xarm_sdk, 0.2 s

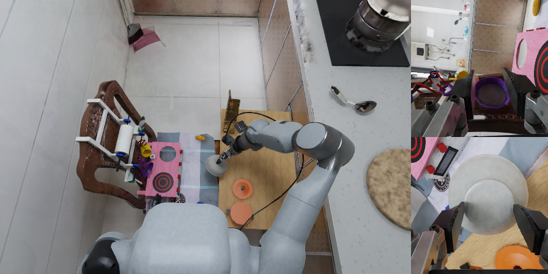R 438 -97 234, -14 41 -90, 60 -68 -41, 55. L 254 187 212, 99 -11 1, -1 -16 -99, 29. Camera 28 -34 1420, 41 2 -91, 5 -100 1
right.set_servo_cartesian([437.9, -97.2, 233.6, -155.4, -8.7, 37.5])
right.set_gripper_position(463)
left.set_servo_cartesian([254.5, 187.4, 212.4, -89.4, -9.3, -96.5])
left.set_gripper_position(244)

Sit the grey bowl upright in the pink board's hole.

right.set_servo_cartesian([433.1, -81.4, 246.6, -148.9, -9.0, 34.5])
right.set_gripper_position(115)
left.set_servo_cartesian([263.4, 165.8, 240.2, -88.5, -13.1, -101.1])
left.set_gripper_position(248)
